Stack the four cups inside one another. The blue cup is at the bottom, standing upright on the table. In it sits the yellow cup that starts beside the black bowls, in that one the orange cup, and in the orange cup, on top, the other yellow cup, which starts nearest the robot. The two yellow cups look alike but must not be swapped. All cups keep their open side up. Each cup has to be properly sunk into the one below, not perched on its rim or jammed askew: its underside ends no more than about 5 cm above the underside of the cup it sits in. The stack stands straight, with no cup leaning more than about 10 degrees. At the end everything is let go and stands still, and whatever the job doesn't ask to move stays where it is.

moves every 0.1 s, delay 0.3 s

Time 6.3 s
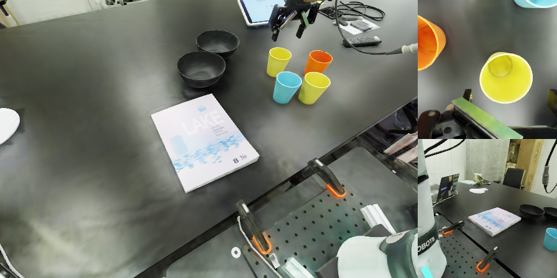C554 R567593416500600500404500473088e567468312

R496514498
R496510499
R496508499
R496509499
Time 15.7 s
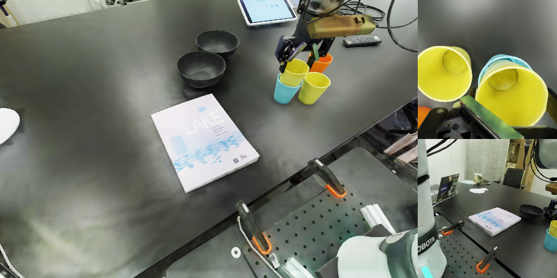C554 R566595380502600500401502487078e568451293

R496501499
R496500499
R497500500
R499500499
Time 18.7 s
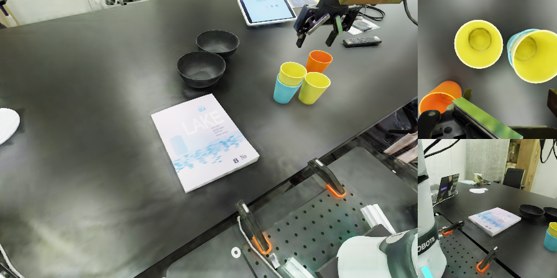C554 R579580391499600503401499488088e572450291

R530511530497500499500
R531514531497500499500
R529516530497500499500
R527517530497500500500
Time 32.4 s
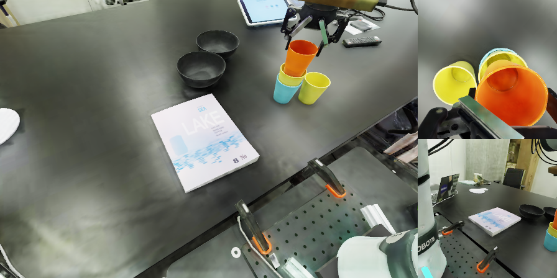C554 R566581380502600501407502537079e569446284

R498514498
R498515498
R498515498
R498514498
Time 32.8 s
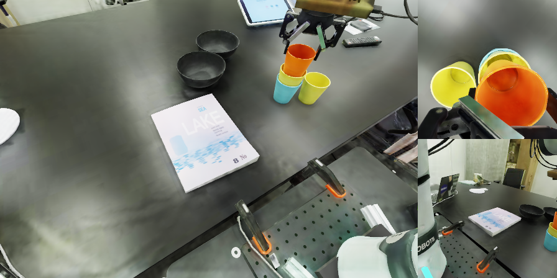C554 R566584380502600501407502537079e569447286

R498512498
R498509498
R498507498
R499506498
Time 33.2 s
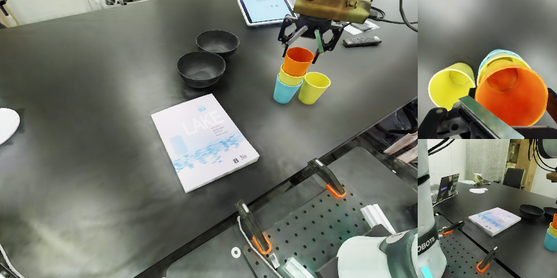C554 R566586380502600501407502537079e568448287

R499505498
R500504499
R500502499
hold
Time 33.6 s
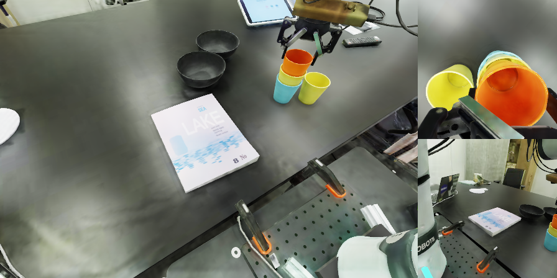C554 R565587380501600501407500537079e568448288

hold
hold
hold
R500499500500500500514
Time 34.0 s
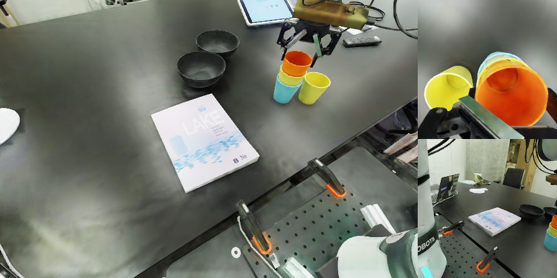C554 R565588380500600500407500537079e568448288

R500499500500500500509
R500499500500500500509
R500499500500500500505
hold
hold
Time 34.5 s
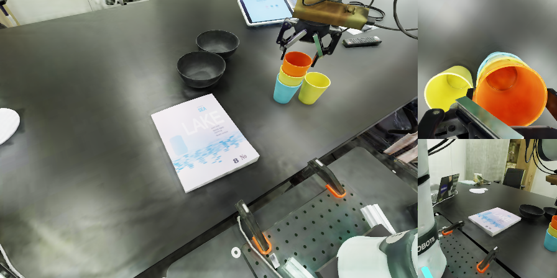C554 R565588380500600500407500537088e568448288

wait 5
R500496500
R500492500
R500487500
R500484499
R501480498
R502477496
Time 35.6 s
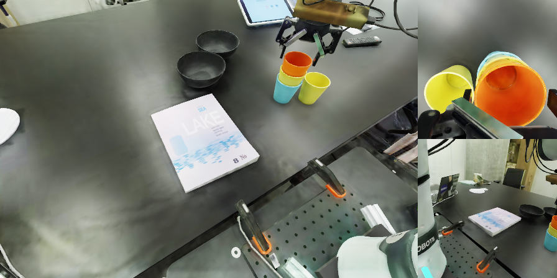C554 R565587381500600501407500537088e568448287

R507475495498502499500
R512474496498503499500
R520480496498509499500
R526486496497514498500
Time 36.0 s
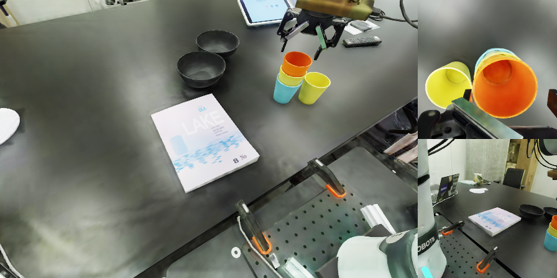C554 R565581381499600502407498537088e569447284

R529495496497519498500
R530502496497522498500
R529508497498524498500
R527512496498526498500
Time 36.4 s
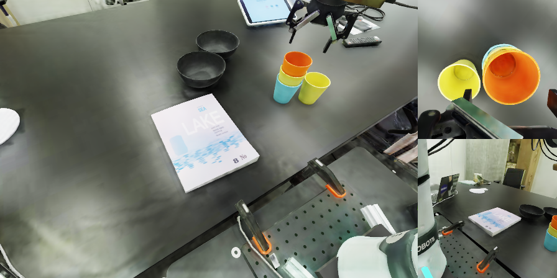C554 R570576380498600502411498546088e571445281

R525517497498527499500
R524521498498528499500
R522524500499529499500
R520526501499529499500
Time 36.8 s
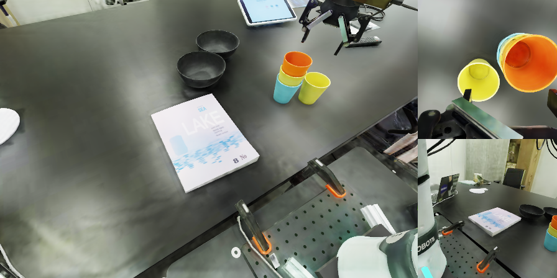C554 R579578379499600501426499568088e572446282

R514521501499522499500
R511520501499520499500
R509518502500520499500
R508516502500518499500
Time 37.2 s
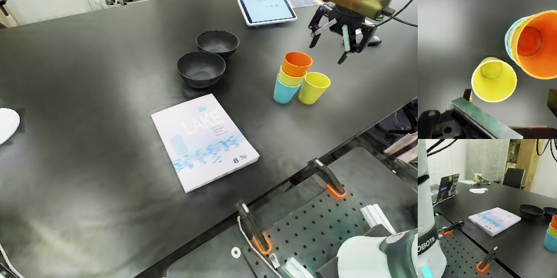C554 R584583379499600500443499582088e572447285

R508516501500517499500
R506515501499516499500
R505515501499516499500
R504513501499513498500
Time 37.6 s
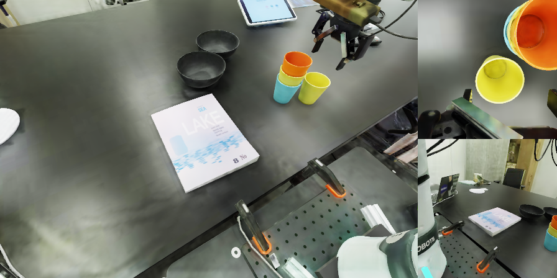C554 R586587379499600500459499591088e572448288

R504513502500513498500
R503513502500514498500
R502512502500512499500
R501510501500509499500
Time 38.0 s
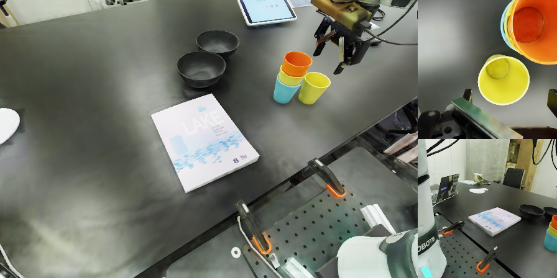C554 R587589379499600500469500595088e572449289

R500508501499506499500
R500506501499504499500
R500505501499503499500
R500504501
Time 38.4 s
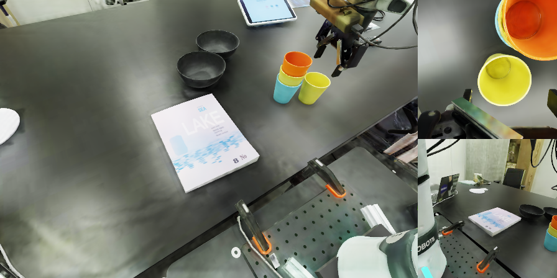C554 R587591379499600500477499597088e572450291

R500504501
R500504502
R500503502
R501502503
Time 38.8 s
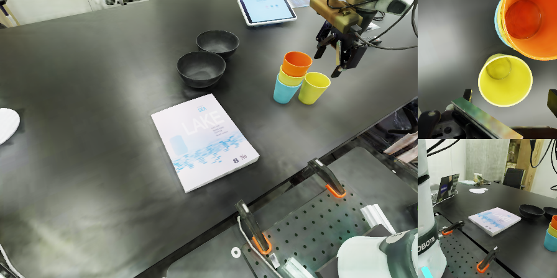C554 R587592379499600500478500598088e571450291

R501500503
R501499502
hold
hold
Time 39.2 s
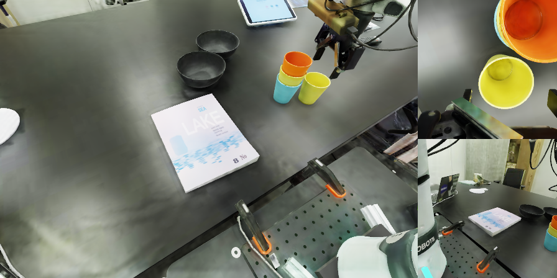C554 R587593379500600499480500598088e571450292

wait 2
R499510499
R499518498
R499524498
R498523500
R497521501
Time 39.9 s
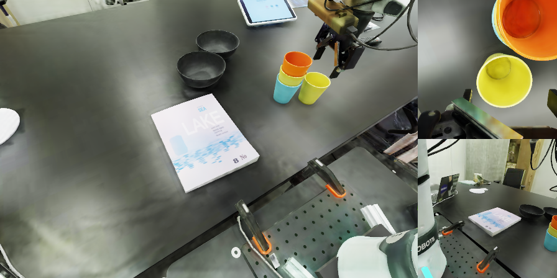C554 R587594379500600499480501598088e570451293

R497518502
R497514502
R498513503
R498512503
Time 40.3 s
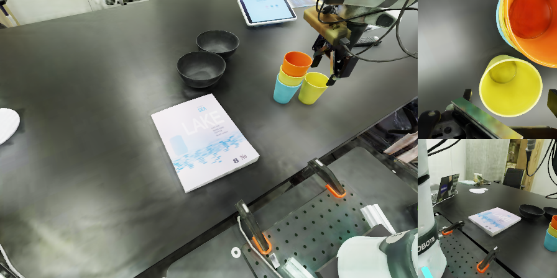C554 R587600378501600498481502598088e569453296

R499511503
R499512503
R499509502
R499506502
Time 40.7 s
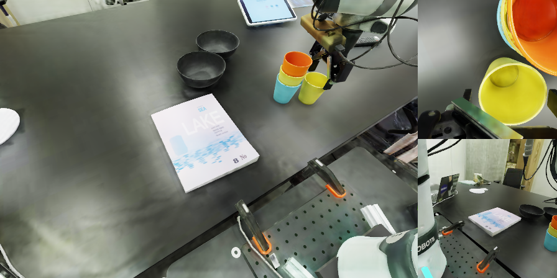C554 R587603378501600499481502598088e569455299

R499503502
R499501503
R499501503
hold
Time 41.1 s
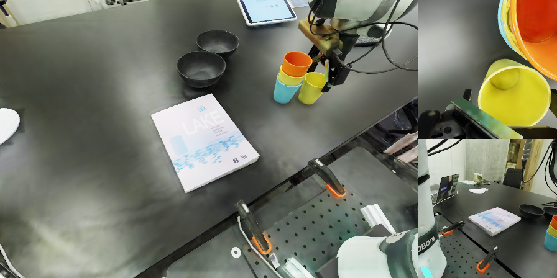C554 R587605378502600498481502598088e569456300

hold
hold
hold
hold
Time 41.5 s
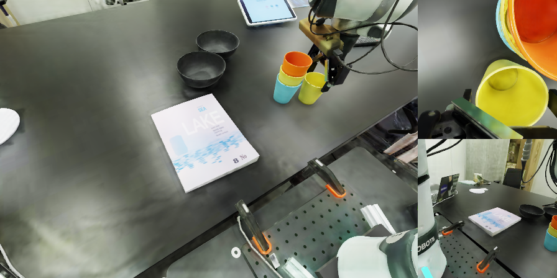C554 R587605379500600499480501598088e569456300

hold
R500500499500500499460
R500500499500500499460
R500500499500500499460
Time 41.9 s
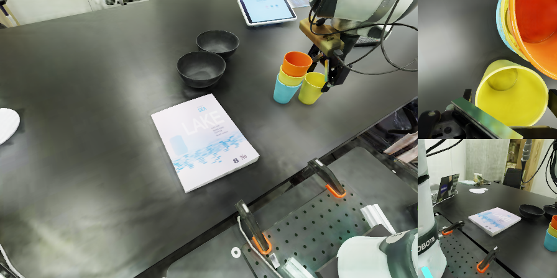C554 R587605379500600500479500598088e570456300

R500500499500500499460
R500500499500500499460
R500500499500500499460
hold
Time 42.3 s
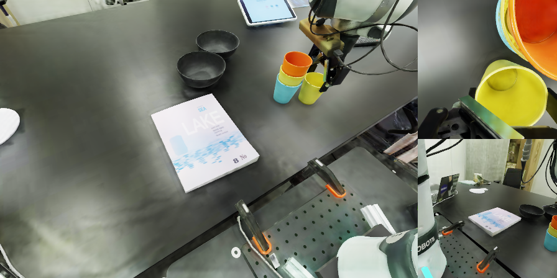C554 R587605379500600500479500598078e570456300

hold
R501500498
R502500498
R502488498
R502475498
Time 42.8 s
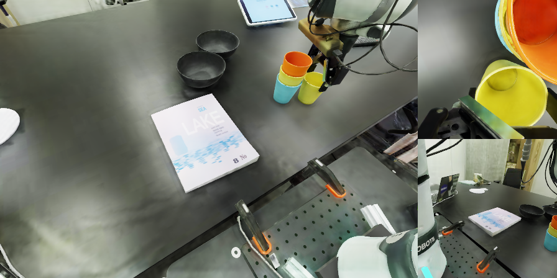C554 R586605380500600500479500598078e569456300

R501455498
R499436497
R496422495
R495415493
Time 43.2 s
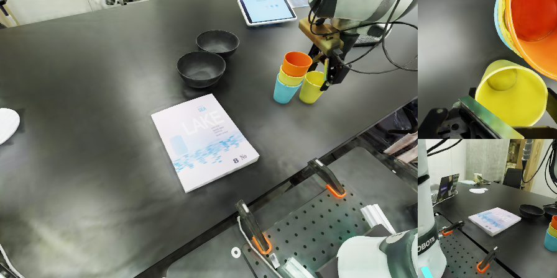C554 R588603380502600500479500598078e569454298

R493414492499500503490
R492416491
R488419492
R485421493
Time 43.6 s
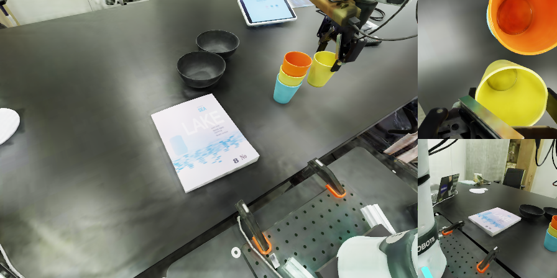C554 R587580381502600501479500598078e572447285

R473430493
R462438494
R458466494
R461489495
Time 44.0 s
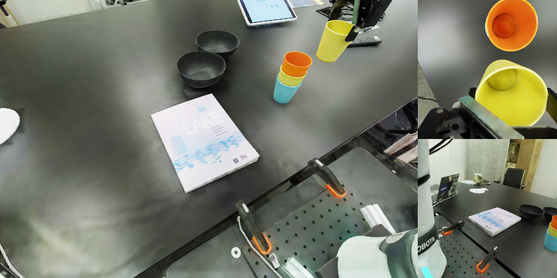C554 R583561381501600501479499598078e574443274

R469505495
R477512496
R485510497
R490510499
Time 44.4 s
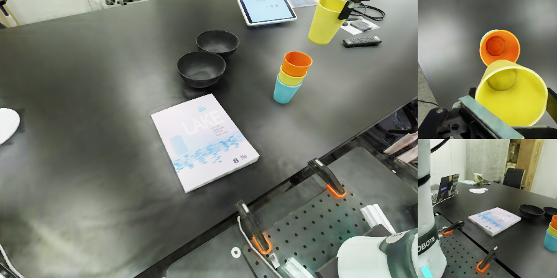C554 R571554380500600501479499598078e574441269

R492509500
R493508500
R493508500
R493507500
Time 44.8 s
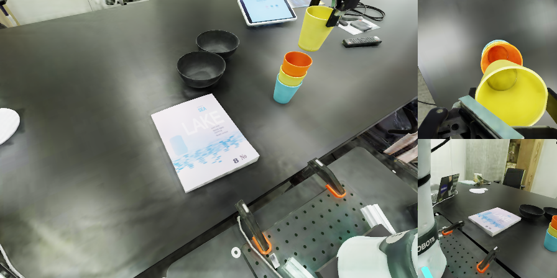C554 R568558379501600499479501598078e573442271

R492507500
R492507500
R493505501
R494502501
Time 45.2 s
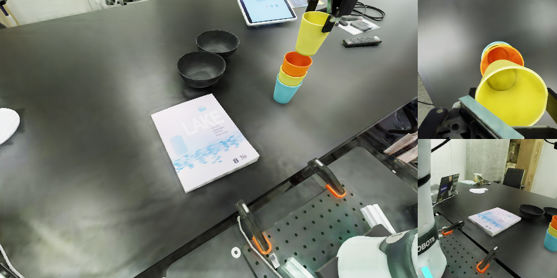C554 R567561379502600499479501598078e572442273

R494499501
R495498500
R495497500
R495497500
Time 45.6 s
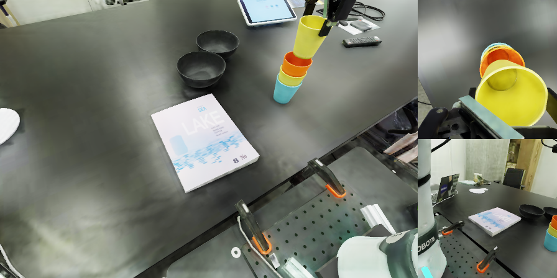C554 R566563380502600499478501598078e572442274

R497497500
R499497500
R501498500
R502498500
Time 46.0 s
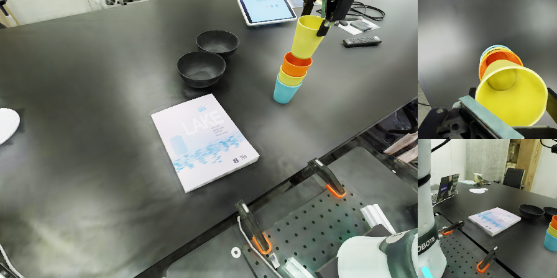C554 R565563380501600500479501598078e572442274

R501498499
R500498499
hold
hold
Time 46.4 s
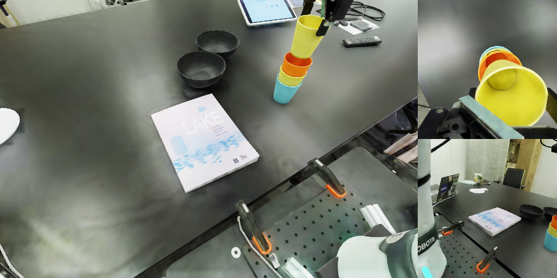C554 R565563380500600500479500598078e572442274

hold
R501501498
R501501498
R501501498
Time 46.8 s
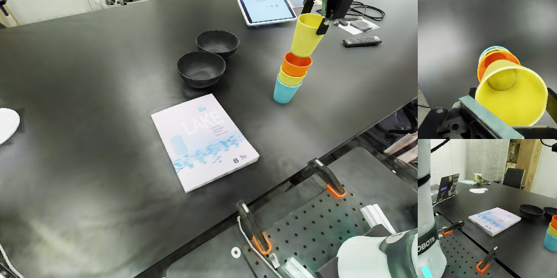C554 R565563379500600500479500598078e572442273

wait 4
R501509500
R501518499
R501526500
R500531503
R500531505
R500524507
R500522507
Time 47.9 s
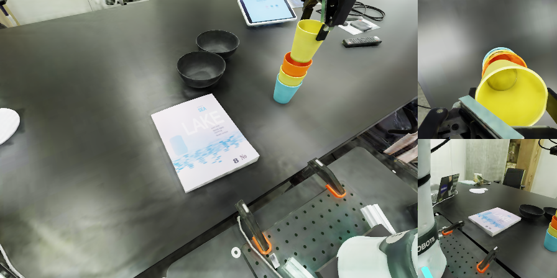C554 R565567378500600499479501598078e571443274

R500519507
R500517506
R500516506
R500514506
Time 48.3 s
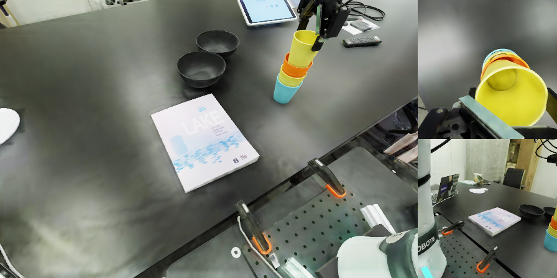C554 R565572378500600499479501598078e570444277

R500514506
R500514506
R499513506
R499511505
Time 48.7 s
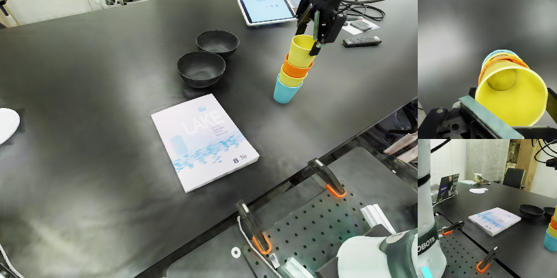C554 R565575378500600499479501598078e570444279

R499509505
R499507505
R499506505
R500506505
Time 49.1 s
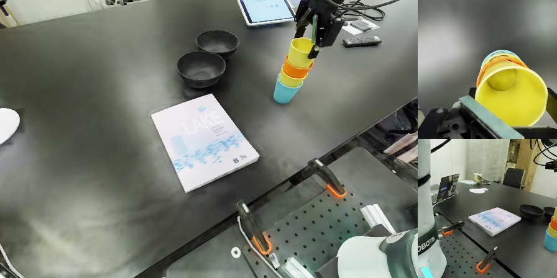C554 R565577378500600499479501598078e569445280

R500505505
R500504504
R500502503
hold
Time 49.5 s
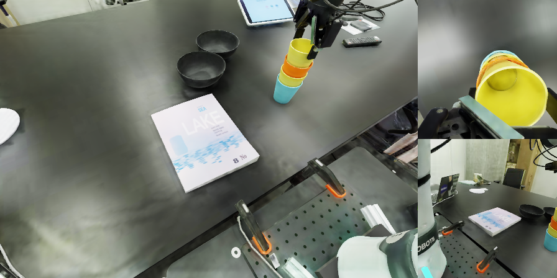C554 R565578379500600500479500598078e569445281

hold
hold
hold
R500499501500500500514
